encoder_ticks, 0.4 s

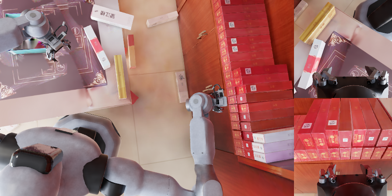R joints -33 2 -9 100 131 2 72, 426 -680 431, 25 -66 -71, -94 -35 0, 64. L joints -34 -40 79 -94 -18 10 70, 449 172 360, -11 -19 -98, -87 50 0, 86. Camera 193 -145 1573, 13 -12 -98, 24 -96 15
1667,2075,1943,3187,3543,2073,2863,64,1659,1589,2948,978,1847,2159,2840,86

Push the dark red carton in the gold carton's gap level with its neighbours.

done
